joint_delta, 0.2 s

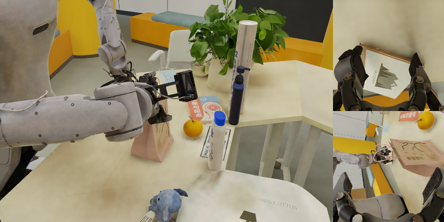R joints -25 -54 37 -70 32 -6 69, 494 -51 295, 0 94 -34, 34 -32 -89, 121. L joints 72 -11 -25 -123 39 28 -52, 193 365 20, 12 15 -98, -46 -87 -19, 72. Camera 719 -693 656, -26 82 -51, 95 30 0

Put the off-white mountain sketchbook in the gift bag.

L502503501499500500501501
